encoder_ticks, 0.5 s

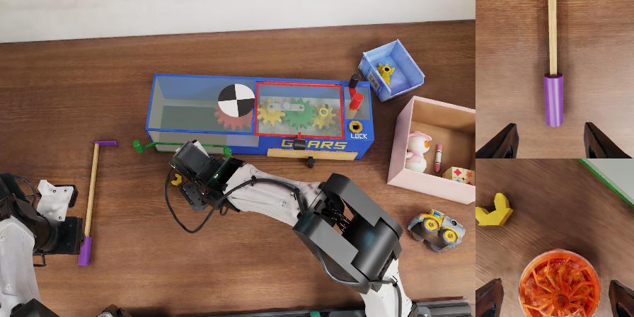R joints 50 120 77 -24 7 14, 315 94 26, 33 22 -92, 56 -83 1, 74. L joints 34 77 46 -54 4 36, 191 365 88, 11 -1 -99, -3 -100 0, 45. Camera 28 23 885, 37 -1 -93, -5 -100 -1
2618,3416,2921,1777,2132,2210,74,2439,2927,2573,1435,2091,2462,45

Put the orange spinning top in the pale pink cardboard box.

2613,3416,2919,1784,2126,2207,74,2439,2927,2573,1435,2091,2462,46
